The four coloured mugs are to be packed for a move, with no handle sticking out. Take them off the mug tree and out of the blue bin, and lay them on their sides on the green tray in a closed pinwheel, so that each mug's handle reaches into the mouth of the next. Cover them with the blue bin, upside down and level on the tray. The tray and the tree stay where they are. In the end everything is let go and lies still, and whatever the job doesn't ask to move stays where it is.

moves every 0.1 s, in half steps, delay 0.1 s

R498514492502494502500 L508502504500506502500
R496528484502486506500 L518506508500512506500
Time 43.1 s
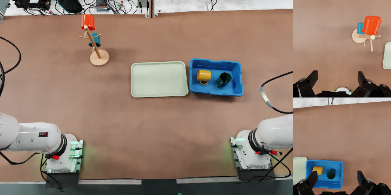C569 R641642424500599511600500497089e639594299 L379643408496600494600504500089e379594297

R491552470506476510500 L532510517500524510500
R487568452508468516500 L542512523502534516500
R489558446508472516500 L536512525502532516500
R491560434508470516500 L538512529502534518500
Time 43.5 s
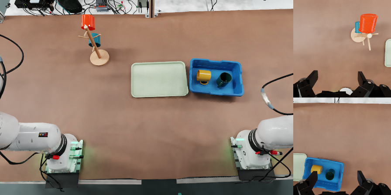C569 R640652423495599512599504510089e640594296 L385644409491599494599508489089e380595298

R489562432510466518500 L535510531502538518500
R487556438510468516500 L530508528502534516500
R487562438512468518500 L535508531502536516500
R485566436514468518500 L537508533502538518500
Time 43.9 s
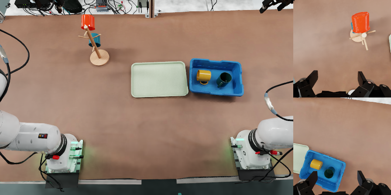C569 R639660417487598512596509525089e640593289 L390647412484599496596514475089e381595300

R483560442512470516500 L533506533502534518500
R483564440514468516500 L537508535502536518500
R479566440514466518500 L539508537500536518500
R479560444516470518500 L535508535500534518500
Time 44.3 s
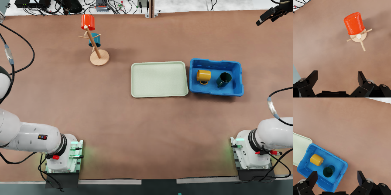C569 R638673410478597514589515543089e641592282 L397649415475597499588522458089e384596302

R479564442516470518500 L537508537498534518500
R479566442518468518500 L539510539498536518500
R479560444518470516500 L537508537498534518500
R479562444518470516500 L539510539498534518500
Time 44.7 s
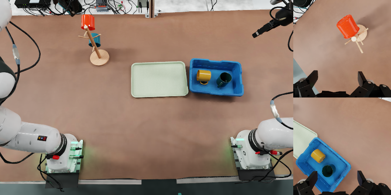C569 R636685403469594514579518558089e643592278 L403652418468595502578528444089e386598305

R477564444520470518500 L541510539496536520500
R477560448520472518500 L539510537496534518500
R477562448520472516500 L541512537494534520500
R477564448522472516500 L543512537494534520500
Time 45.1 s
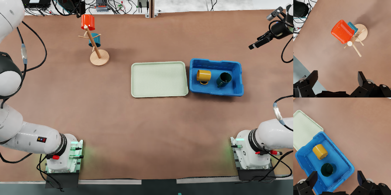C569 R635697397460590515568518571089e644593276 L410655421461592506566532432089e389600309

R477560450522472516500 L541510537494532520500
R477564450522472516500 L541512535492532520500
R477564450524472516500 L541512533490532520500
R479564454524474516500 L539512531490530522500
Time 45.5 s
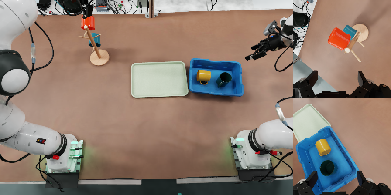C569 R633708390452586516555516582089e647593275 L416659425454588510551535421089e393603314

R479568456524474516500 L539514531488530522500
R481574458524474516500 L541514531488530522500
R483578462522474514500 L541514531488528522500
R487586464522474512500 L541520533488530524500
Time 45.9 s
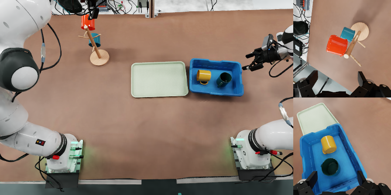C569 R630717384443580518543510590089e649593277 L422663428448585512537535414089e397606318

R489586468520476510500 L541522535486530524500
R490578474516480508500 L537522531488528522500
R494560482512484506500 L521528530490524518500
R494540490508490504500 L508528528492518516500
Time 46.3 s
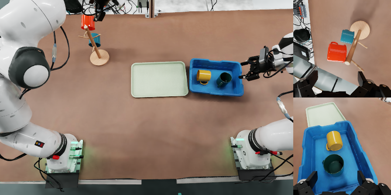C569 R629729378437575518531503595089e649593284 L428668431442580515521533408089e401611323

R492524496506492506500 L496526526494516514500
R492512500506496506500 L494520526496514510500
R492506502504496506500 L496516524496512508500
R494502504504498506500 L496508520498510506500
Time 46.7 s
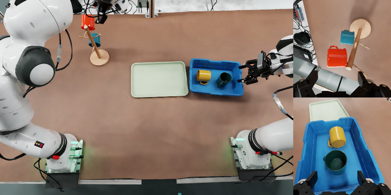C569 R629734376436575517526501597089e648593290 L428674434438577515513530405089e403614326

R494500506502500506500 L492506518500508506500
R494498508502500506500 L488504518500508504500
R494498508 L484506516500506504500
R494498508 L482508516502506504500
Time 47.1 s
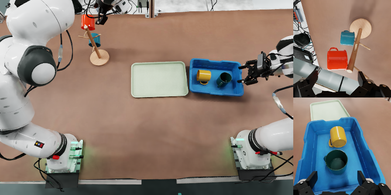C569 R629735375435574517525500597089e648593291 L428676435438577516512529405089e404614327

R494498508 L482506516502506504500
R496498508 L486502514502506504500
R498500506 L488496510502504504500
L490492508
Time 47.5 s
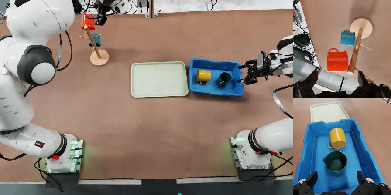C569 R628734376434573517526500597089e647593291 L427678436438576516511529405089e403614327

L492490508
L492490510
L492492508
L494496504
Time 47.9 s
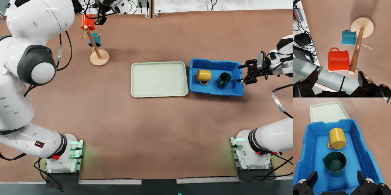C569 R628734377434573517526500597089e647593292 L426677436437576517510530405089e403614327

L496498502
hold
hold
L498498498
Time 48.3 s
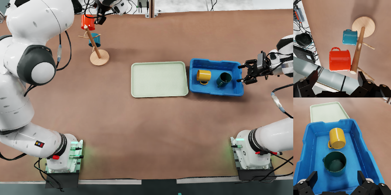C569 R628734377434573517526500597089e647593292 L426677437437575518509530405089e403614327

L498496498
L498496498
L500496498
L500498496
L500498496
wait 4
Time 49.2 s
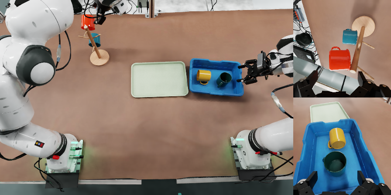C569 R628734377434573517526500597089e647593292 L426677437436575518509530405089e403614327

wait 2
R488510498
R476524498
R460542495500502498500
R452560491
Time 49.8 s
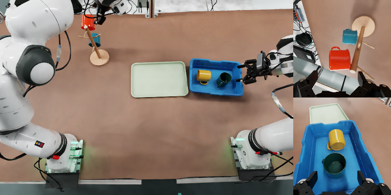C569 R625734377432571520527499596089e646594294 L426677437436575518509530405089e403614326

R464560491496500494500
R470564493494498492500
R478560498494498492500
R482554504496498492500
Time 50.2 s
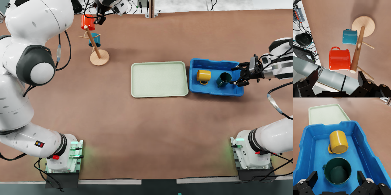C569 R619740376432571520528500596089e644594298 L426677437436575518509530405089e403614326

R488544506496498492500
R490540510498498492500
R492536510498498492500
R492534510498498492500
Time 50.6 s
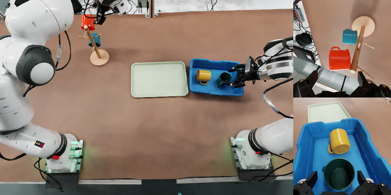C569 R616744376432571520527500596089e641595303 L426677437436575518509530405089e403614326

R494532508496498492500
R494532508496498494500
R494534508498500494500
R494534506498500494500
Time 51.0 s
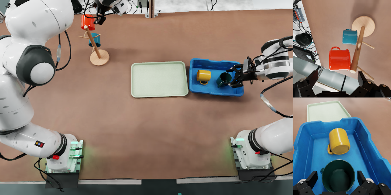C569 R615746377432571519527500596089e639596305 L426677437436575518509530405089e403614326

R496530504496498494500
R498526502496498494500
R500520504496498494500
R502518504498498494500
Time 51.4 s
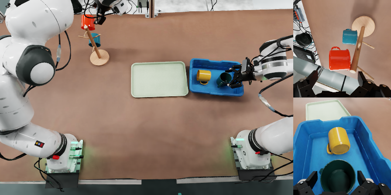C569 R614747377433571519528500596089e638597307 L426677437436575518509530405089e403614326

R502518502498498494500
R502518502498498494500
R502516502498498494460
R502514502498500496460
R502508502498500498460
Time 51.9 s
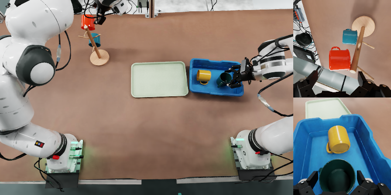C569 R614748378434572519527500596073e637597308 L426677437436575518509530405089e403614326

R504506498498500498460
R504506496498500498460
R504506496498500498460
R504506496
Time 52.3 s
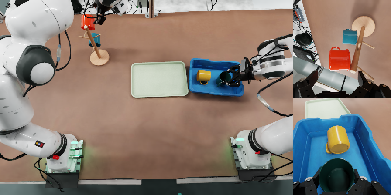C569 R614749378434573519527499596073e637597308 L426677437436575518509530405089e403614326

R504506496
R504506496
R504506496
R504506496
R504506496
R506486494
R508466492
R508422492
R506380492
R480344494492504502490
R474358494496506506490
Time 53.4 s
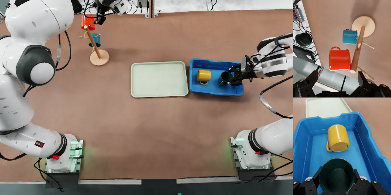C569 R615743379437576514526504597073e640595301 L426677436437575518509530405089e403614326

R458354485490510506490
R442388475478510504490
R428412473466514499490
R416436477458514497490
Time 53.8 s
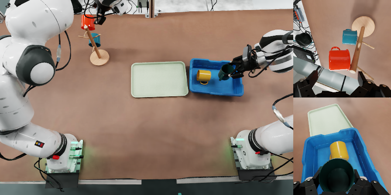C569 R609728380437577511531511595073e645593288 L426677436437575518509530405089e403614326

R412452481454514495490
R414462487450514493490
R418470493450514491490
R422482497448514487490
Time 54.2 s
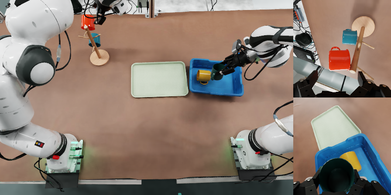C569 R594722377439579499539531587073e643593287 L426677436437575518509530405089e403614326

R424490501448514485490
R424496503448514481490
R424498503448512479490
R426500505448512477490
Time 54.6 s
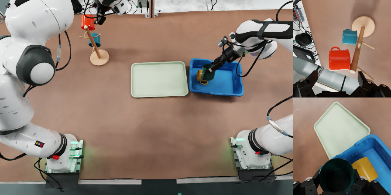C569 R580721377443581484548548573073e637594294 L426677436437575518509530405089e403614326

R428500505450514475490
R430500507450514473490
R432502509452514471490
R432504509453514469490
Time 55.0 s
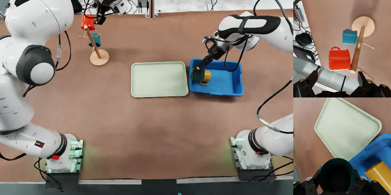C569 R565723376449580468558559556073e628597305 L426677436437575518509530405089e403614326

R434506511455514467490
R434508513457512465490
R436510513457512463490
R436512515459512461490
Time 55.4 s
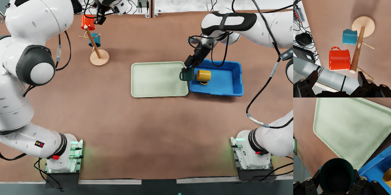C569 R550726376457577452571561534073e618605318 L426677436437575518509530405089e403614326

R436514517459510459490
R438516519461510459490
R438518521461510457490
R444526523465508457490
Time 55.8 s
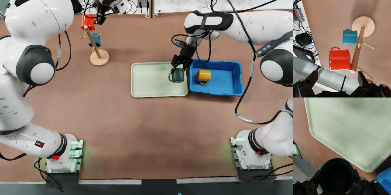C569 R537730375464572441581556518073e609615327 L426677436437575518509530405089e403614326

R450530525467506457490
R468524527475504466490
R490528528484502474490
R508526528492500480490
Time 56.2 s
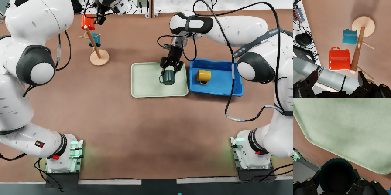C569 R525739375472565430590544505073e600631337 L426677436437575518509530405089e403614326

R520518524496498484490
R524508520498498486490
R524500518498498486490
R526492518498498488490
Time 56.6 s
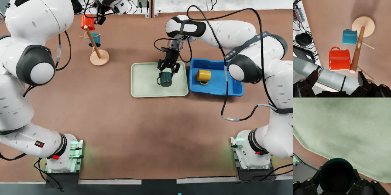C569 R524746376473564428591542504073e598638340 L426677436437575518509530405089e403614326

R526490516500498488490
R528490516500496488490
R530490517500496490490
R530490517502496490490
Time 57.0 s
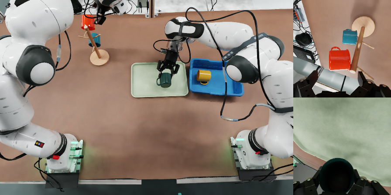C569 R523749376474564428591541503073e597641341 L426677436437575518509530405089e403614326

R530488517502498490490
R530484519502498490490
R528480518502498490490
R528476520502498492490
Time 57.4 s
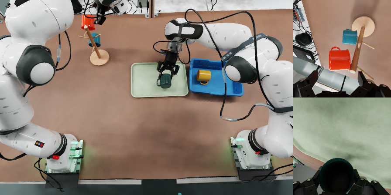C569 R523750375474564427591541503073e597642342 L426677436437575518509530405089e403614326

R528476520502498492490
R528474520502498492490
R528474520502498492490
R524474516502498492490
R518478510
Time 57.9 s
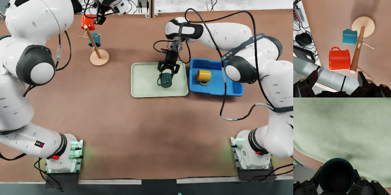C569 R525749378476565428592538504073e597642342 L426677437437575518509530405089e403614327

R512484502
R506490496
R502494492
R500496492
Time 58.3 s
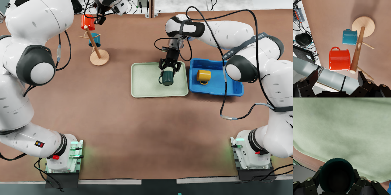C569 R527748379477566428593537504073e598642343 L426677437437575518509530405089e403614327

R500498492
R502498494
R504500496
R504500498
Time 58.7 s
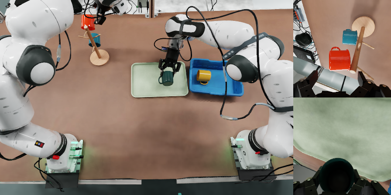C569 R527747378477565428593537505073e598641342 L426677437437575518509530405089e403614327

R502502498
hold
hold
R498504504
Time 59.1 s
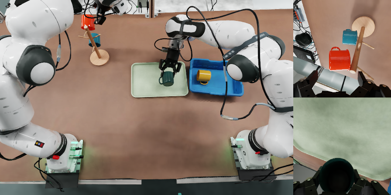C569 R527747377478565427593537504073e598641342 L426677437437575518509530405089e403614327

R498504504
R498502504
hold
hold
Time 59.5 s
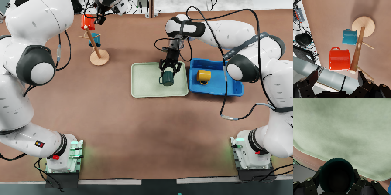C569 R527747378477566428593537504073e598641342 L426677437437575518509530405089e403614327

hold
R496512500500500504490
R492522500500498508490
R492522498500498508490
R488526498498500508490
R486528500498500508490
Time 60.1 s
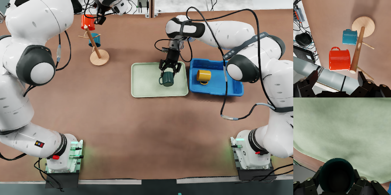C569 R527749378477566429592538506073e598641342 L426677437437575518509530405089e403614327

R484530500496500508490
R484526502496502508490
R484526502496502508490
R482526504496502508490
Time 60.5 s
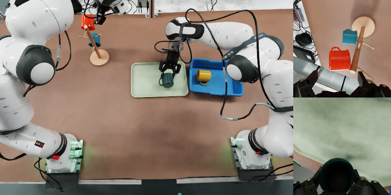C569 R527751377477566428592539506073e598642342 L426677437437575518509530405089e403614327

R482520506496502508490
R482520506496504508490
R482520506496504508490
R484518508496504508490
